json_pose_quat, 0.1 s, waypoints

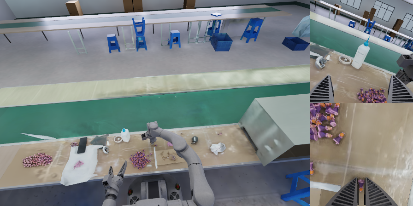R 615 -14 22, 10 5 -99, 98 19 11, 13. L 357 248 209, 93 -3 -35, 10 -93 34, 119. Camera -69 -30 1291, 70 -4 -72, -9 -100 -3
{"right": {"position": [0.615, -0.014, 0.022], "rotation": [0.021, 0.635, 0.771, 0.052], "gripper": 0.013}, "left": {"position": [0.357, 0.248, 0.209], "rotation": [0.115, 0.810, 0.141, 0.557], "gripper": 0.119}}

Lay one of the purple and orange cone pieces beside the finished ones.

{"right": {"position": [0.616, -0.013, 0.022], "rotation": [0.021, 0.633, 0.772, 0.053], "gripper": 0.000}}
